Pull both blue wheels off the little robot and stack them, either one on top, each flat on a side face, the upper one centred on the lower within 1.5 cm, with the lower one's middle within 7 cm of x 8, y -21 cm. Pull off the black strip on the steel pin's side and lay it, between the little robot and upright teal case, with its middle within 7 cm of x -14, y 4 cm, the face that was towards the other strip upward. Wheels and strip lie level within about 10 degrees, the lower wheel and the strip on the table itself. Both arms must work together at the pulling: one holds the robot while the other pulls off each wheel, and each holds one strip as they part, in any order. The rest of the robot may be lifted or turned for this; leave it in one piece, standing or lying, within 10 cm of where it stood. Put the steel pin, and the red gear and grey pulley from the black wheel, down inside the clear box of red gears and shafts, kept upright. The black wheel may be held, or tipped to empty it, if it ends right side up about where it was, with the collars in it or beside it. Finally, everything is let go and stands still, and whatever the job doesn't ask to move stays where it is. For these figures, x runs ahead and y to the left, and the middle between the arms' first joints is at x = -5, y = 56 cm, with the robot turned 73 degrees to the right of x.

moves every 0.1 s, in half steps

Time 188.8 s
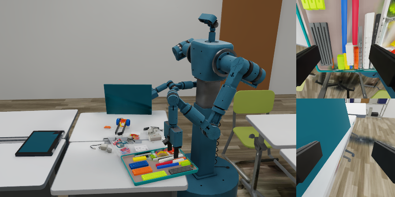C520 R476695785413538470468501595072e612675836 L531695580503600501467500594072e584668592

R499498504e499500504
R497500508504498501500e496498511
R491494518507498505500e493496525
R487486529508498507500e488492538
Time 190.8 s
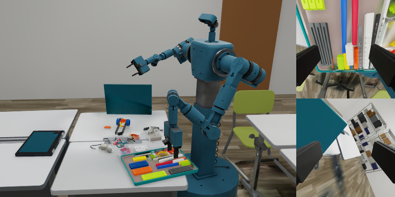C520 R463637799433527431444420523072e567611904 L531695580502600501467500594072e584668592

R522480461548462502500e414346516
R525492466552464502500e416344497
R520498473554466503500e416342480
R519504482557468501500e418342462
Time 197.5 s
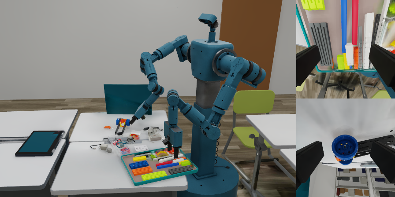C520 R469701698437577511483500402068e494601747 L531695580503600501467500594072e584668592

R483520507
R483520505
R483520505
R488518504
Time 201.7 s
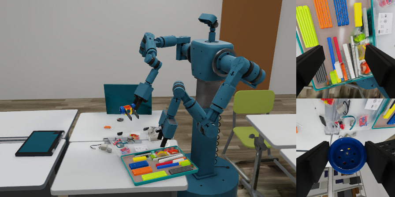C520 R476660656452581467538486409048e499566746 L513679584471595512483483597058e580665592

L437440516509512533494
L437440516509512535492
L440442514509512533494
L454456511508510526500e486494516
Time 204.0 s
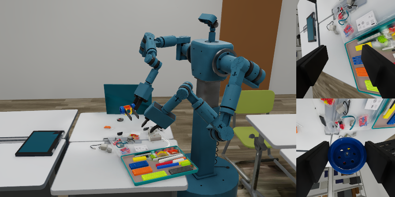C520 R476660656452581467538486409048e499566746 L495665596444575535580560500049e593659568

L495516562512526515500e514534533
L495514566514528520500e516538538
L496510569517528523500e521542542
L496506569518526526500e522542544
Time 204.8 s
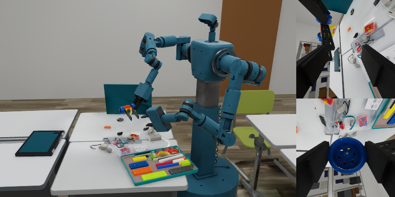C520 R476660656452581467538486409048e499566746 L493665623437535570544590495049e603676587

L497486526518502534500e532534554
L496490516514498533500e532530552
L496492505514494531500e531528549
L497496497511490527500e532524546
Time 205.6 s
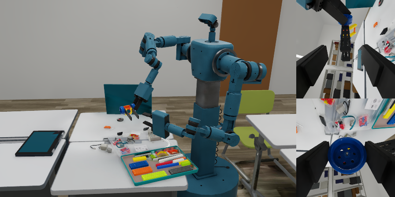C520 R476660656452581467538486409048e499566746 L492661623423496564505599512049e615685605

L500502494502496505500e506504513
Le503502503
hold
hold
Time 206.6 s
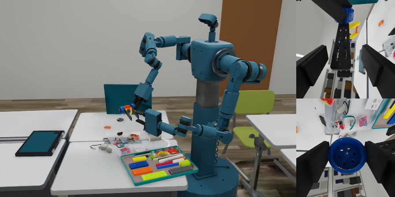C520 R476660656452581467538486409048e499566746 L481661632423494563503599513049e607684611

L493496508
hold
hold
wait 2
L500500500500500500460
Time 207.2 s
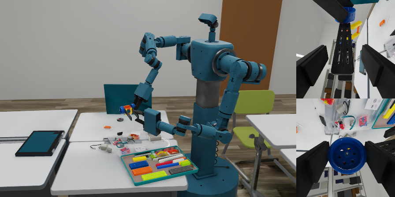C520 R476660656452581467538486409048e499566746 L480661632423494563503599513043e606684612

L500500500500500500460
L500500500500500500464
L500500500500500500477
L500500500500500500477
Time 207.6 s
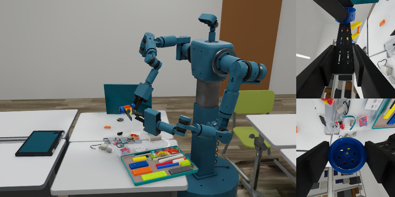C520 R476660656452581467538486409048e499566746 L480661632423494563503599513024e606684612

L500500500500500500477
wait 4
R506500502
R509500505
R512498507
R519498507e515476495
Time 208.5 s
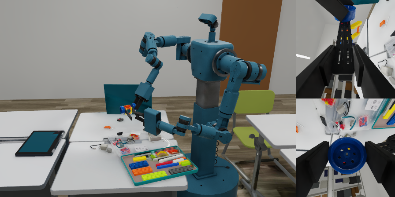C520 R478660657451581467538486409048e499565747 L480661632423494563503599513024e606684612

R522496510e516470497
R518492515
R518492515
R511474534
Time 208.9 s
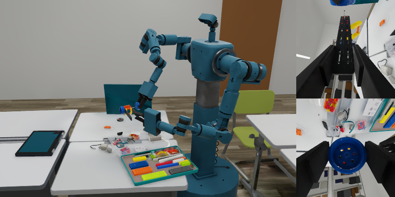C520 R483658660452581467539486409048e501559748 L480661632423494563503599513024e606684612

R502456554
R498450559
R497446561
R497452554e505438546
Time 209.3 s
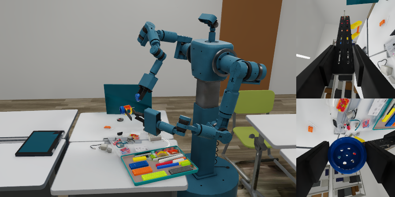C520 R483648672452581467539487409048e499548757 L480661632423494563503599513024e606684612

R498458546e510442542
R497476526
R497492508
hold
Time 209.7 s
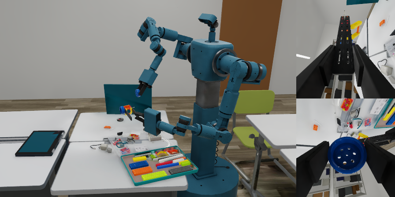C520 R483643677451581467539487409048e500542762 L480661632423494563503599513024e606684612

hold
R500500500484524490490 L500500500536502471490
R500500500469550480490 L500500500572506441490
R500500500467554480490 L500500500578506437490
R500502500467554480490 L498500499578506437490
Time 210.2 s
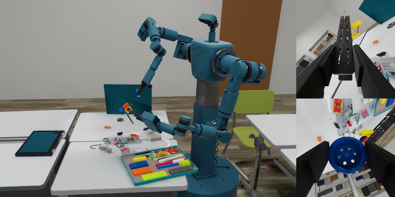C520 R483643677451581467501463407048e500542762 L480662632423495563542571557024e606684614

R500500500466554477490 L500498500579506435490
R500500500468552478490 L500498500579506435490e501500498
R500500500468554478490e510490495 L500500500578506437490e501500496
R501500498467554480490e513488494 L500502500576506436490
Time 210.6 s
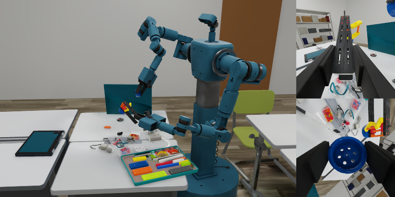C520 R483644677451581467457445429048e501541762 L480662632423495564564497577024e605684615

R497498501467554480490 L498500499579506435490
R500500500468554478490 L500498500581506436490
R500500500468554478490 L500498500578504437490
R500500500465554479490 L500500500579506435490e504502495
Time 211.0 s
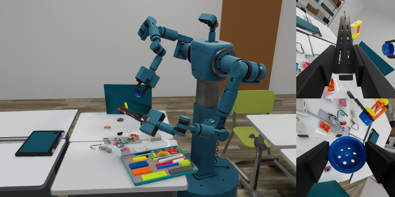C520 R483643677451581467424442470048e502541761 L480662632423494563546425548024e604684618

R500500500467554480490 L499500502579506435490e504500489
R500500500468552478490 L500502500576506436490
R503500499468552478490 L500500500578506437490
R500500500468554478490 L500500500579506435490
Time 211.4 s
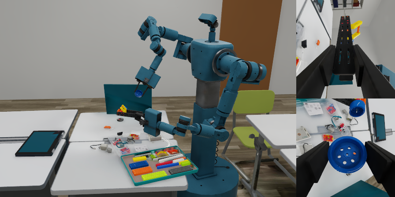C520 R483643677451580467413455519048e502541761 L480662632423494563499401490024e603684618

R500500500467554480490 L500500500578506437490e503500497
R500500500467554480490 L500498500578504437490e506502494
R502500501468554478490 L500502500579506435490
R500500500468554478490 L500500500578506437490
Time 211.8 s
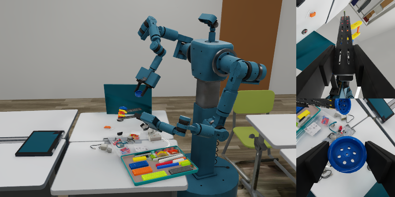C520 R483643677450581467426480564048e502540761 L480662632423494563453438437024e603684618

R500500500465554479490 L500500500578506437490
R500502500465554479490 L500498500578506437490e503500497
R500500500483528488490 L500498500543502464490e506502489
L501502503506500494490
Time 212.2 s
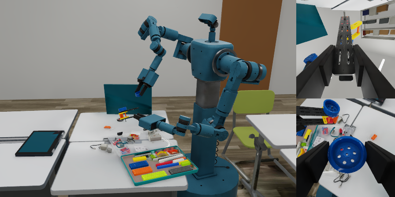C520 R483643677450580467446501584048e502540761 L480661632422494563438488422024e603684619

hold
hold
hold
R485508495497502501490e497508497
R447530481492506504490e482534491
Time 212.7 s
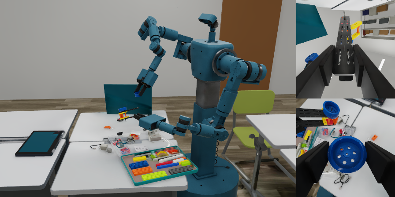C520 R479645676449579466448502585048e501543761 L480661632422494563438488422024e603684619

R403560469490510505490e466568483
R370590470487512506490e456596480
R345620480488512510490e454622479
R341642498491510514490e459640479
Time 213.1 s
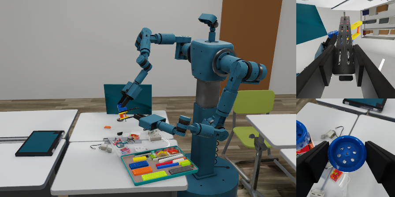C520 R450665670441572463454508589048e493564757 L480661632422494563438488422024e603684619

R352658517495506515490e468650482
R373664533501502515490e479650486
R401658543506498513490e493640491
R432638546507496511490e501620496
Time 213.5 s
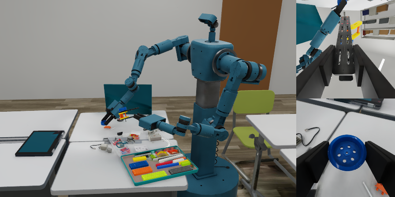C520 R424697676433565464454502589048e489592754 L480661632422494563438488422024e603684619

R456606539505496508490e504592499
R480564525505496504490e504554499
R494526511e502520501
R501506503
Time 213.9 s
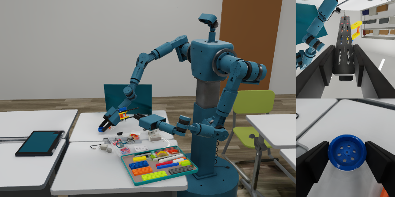C520 R419708681432564464452499588048e489604754 L480661632422494563438488422024e603684619

hold
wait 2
R500506500
R499512502
R500514500
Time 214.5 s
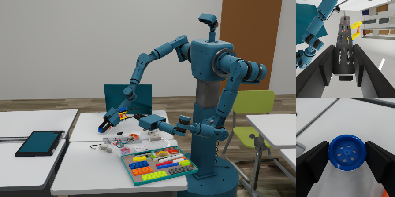C520 R419709681432564464452499588048e490605754 L480661632422494563438488422024e603684619

R500516500
R502510501501500498514
R502502501501500498511
R498498499500500500508
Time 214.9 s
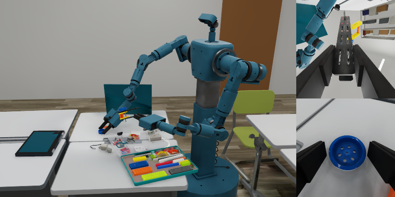C520 R419711681432564464452499588060e490606754 L480661632422494563438488422024e603684619

hold
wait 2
R502494501
R506488502
R514472503
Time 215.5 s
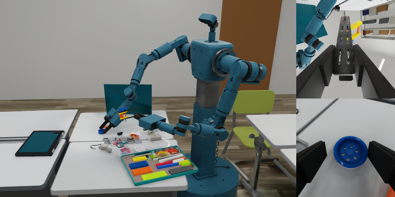C520 R421709680433564464452499588059e490603754 L480661632422494563438488422024e603684619

R520460503
R533448501
R545440499
R555436496
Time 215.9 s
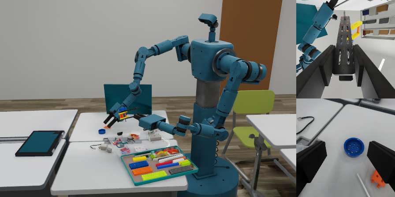C520 R430698681433564464452499588059e489591755 L480661632422494563438488422024e603684619

R562436495
R567438492
R564436493
R567434492
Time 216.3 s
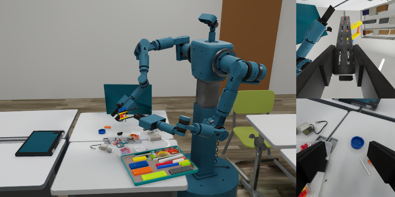C520 R443685680432564464452498588059e491577754 L480661632422494563438488422024e603684619

R565434491
R563438491
R561438490498500499500
R551440478491502495500e498468516
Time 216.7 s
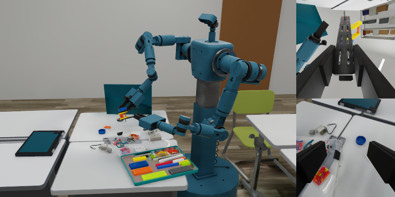C520 R457671678433564463452501588059e495565753 L480661632422494563438488422024e603684619

R539438467487502489500e489478526
R526444456481502482504
R515446448477504481500
R509448446476506479500
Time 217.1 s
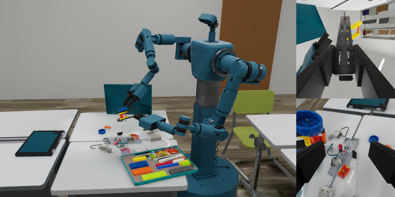C520 R463660668441567455456520587063e493561757 L480661632422494563438488422024e603684619

R507448445474504478500
R505452451477504481500
R503460456481504482500
R503472469487502489500
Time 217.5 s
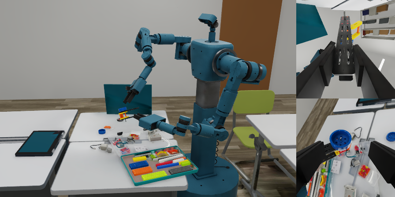C520 R465650658449567446462539584063e491560761 L480661632422494563438488422024e603684619

R502484484492502493500
R501492492495502496500e508486496
Re510486495
hold
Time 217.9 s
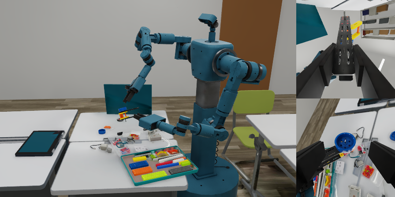C520 R464649657450566444464542583063e491559761 L480661632422494563438488422024e603684619

hold
hold
R491512488e501512492
R472536465e499542474
R463556450e501564462
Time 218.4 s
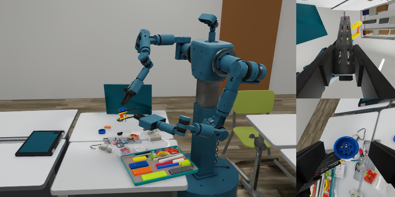C520 R460653652449566444464542583063e491563758 L480661632422494563438488422024e603684619

R474548461e503554469
R492522482e503524486
R499506496
hold
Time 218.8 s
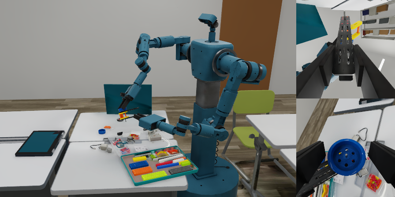C520 R457658648449566445464542583063e491569755 L480661632422494563438488422024e603684619

hold
hold
R500500500500500500460
R500500500500500500460
R500500500500500500460
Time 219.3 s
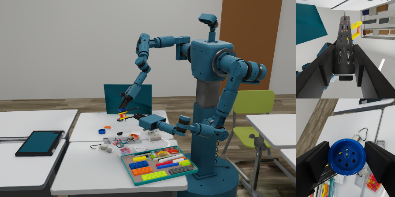C520 R457658648449566445464542583048e491569755 L480661632422494563438488422024e603684619

R500500500500500500460
R500500500500500500460
R500500500500500500460
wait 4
L500500500500500500516
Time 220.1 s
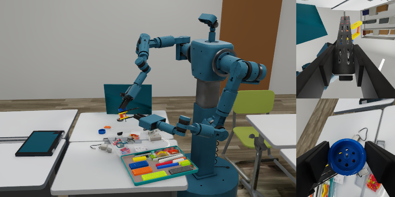C520 R457658648449566445464542583048e491569755 L480661632422494563438488422026e603684619

L499500497500500500516
L498500499500500500511
L500500500
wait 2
L496488505
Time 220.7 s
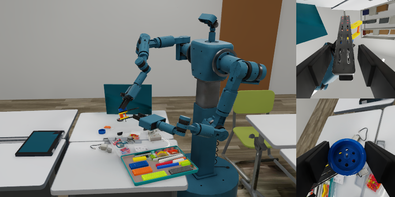C520 R457658648449566445464542583048e491569755 L480661632422494563438488422039e603684619

L492476510
L491466514
L490462516e494498481
L491466514e499498474
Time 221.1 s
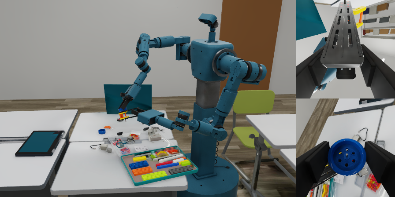C520 R457658648449566445464542583048e491569755 L478654635422494563438488422039e601683618

L493472512
L497482508500502500461
L499496502500500500461
L499500497500500500474
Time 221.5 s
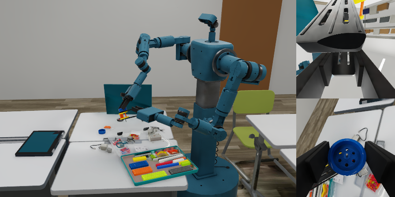C520 R457658648449566445463542583048e491569755 L477651636422494563438488422024e600683617

L500500500500500500477
L500502500500500500477
L502500501500500500477
hold
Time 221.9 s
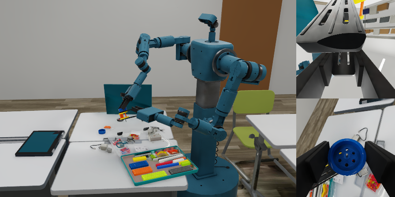C520 R457658648449566445464542583048e491569755 L477651636422494563438488422024e600683617

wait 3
R499496502
R499492504
R496490505
R496488505
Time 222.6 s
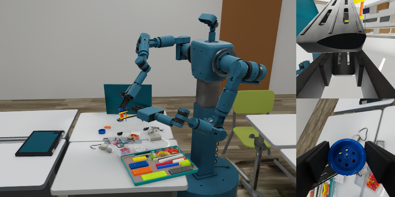C520 R457657649450566445464542583048e491568755 L477650636423493563438487422024e600683617

R493480508e507474505
R492472510e505466508
R487466523
R484462533
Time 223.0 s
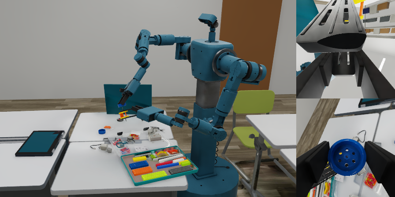C520 R456651652450566445464542583048e491562759 L477650636423493563438487422024e600683617

R483462536
R485464537
R491480520e503472516
R496492505e506484500
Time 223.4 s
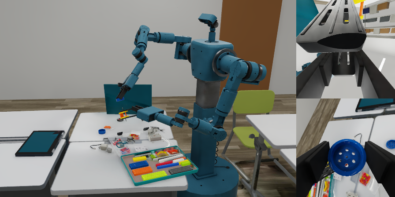C520 R453645658450566445464542583048e490556765 L477650636423493563438487422024e600683617

hold
hold
hold
R483530513505500504490e495516496
R443604545517502511490e489554483
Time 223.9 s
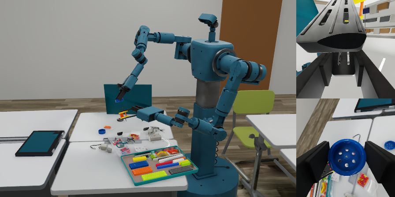C520 R449650661448567447463538585048e490560763 L477650636423493563438487422024e600683617

R413680583531502520490e484596469
R406720606539498527490e488626462
R425716609539490527490e496632464
R452676591534486523490e503614474
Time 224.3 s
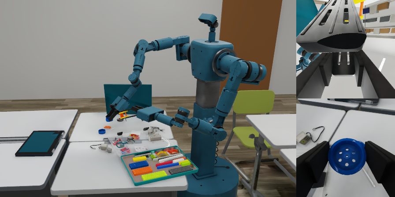C520 R431692682436567463456507589048e488582757 L477650636423493563438487422024e600683617

R478610556522490514490e504576484
R499544521507496505490e502530494
R503508503
R500500500
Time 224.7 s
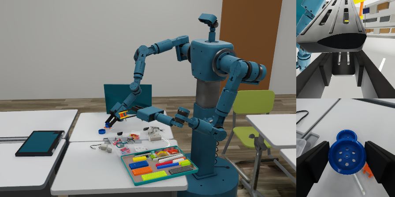C520 R430702686434567465453500588048e488590755 L477650636423493563438487422024e600683617

hold
hold
R492504497e501504498
R478510490503500499490e504518495
R462516482e505530491
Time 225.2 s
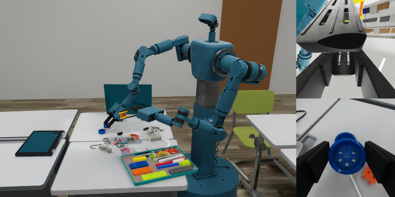C520 R426703685434567465452499588048e489592754 L477650636423493563438487422024e600683617

R451514476e508538490
R456508475e508536490
R474504484e506524494
R491502495e503510499
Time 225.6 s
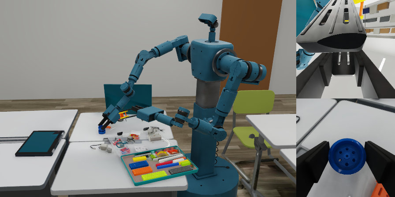C520 R419705681434567465453499588048e490598753 L477650636423493563438487422024e600683617

hold
hold
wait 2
R500506500
R500514500
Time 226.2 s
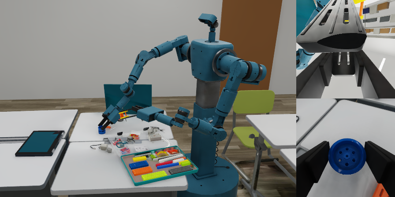C520 R418706681434567466453499588048e490599753 L477650636423493563438487422024e600683617

R500510500497500501514
R502502501500500500511
R500500500502500501508
hold
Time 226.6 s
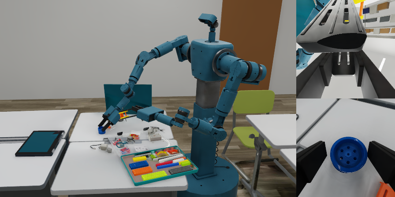C520 R419706680434567465453499588059e491600752 L477650636423493563438487422024e600683617

hold
hold
R502488501
R506480502
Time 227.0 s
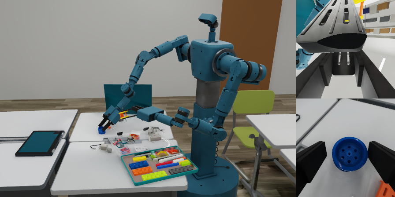C520 R420705680435567465453500588059e490598753 L477650636423493563438487422024e600683617

R514466507
R523456513e485446518
R528454517500498500464e486444522
R532454518498500499464
